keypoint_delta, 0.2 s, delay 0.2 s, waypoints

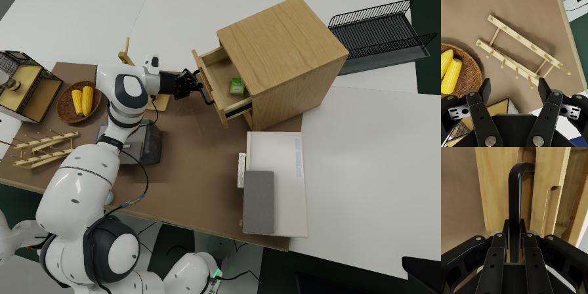R -181 652 488, 71 65 28, 60 -76 25, 16. L -1035 619 363, 1 100 0, -64 0 -77, 70. Camera 921, -14 93 34, 99 15 0

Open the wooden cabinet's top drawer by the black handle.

R441500473510486505491510497 L500501500503499502497499495
